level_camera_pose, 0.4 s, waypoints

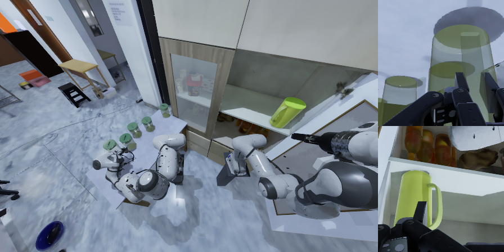R 521 443 280, 18 76 62, -96 0 28, 89. L -629 980 513, -1 70 71, -100 -1 -1, 21. Camera 1104, -1 78 63, 100 1 0
R630611320518576562404500528089 L343745378499570571400499499021

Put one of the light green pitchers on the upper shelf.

L369711382515570570402500521000
